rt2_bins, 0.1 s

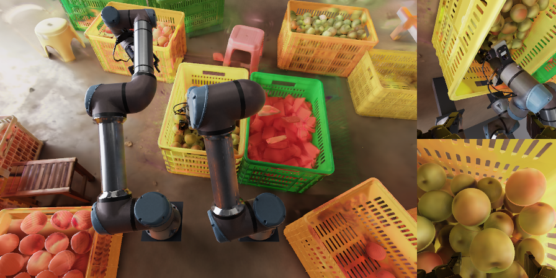R 499 106 188, -14 10 -98, 0 99 10, 81. L 627 286 498, -67 -55 -49, 36 -82 44, 87. Camera -187 24 1305, 51 -1 -86, 0 -100 2

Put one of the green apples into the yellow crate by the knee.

0 127 129 123 128 128 128 20 128 128 128 128 128 128 0
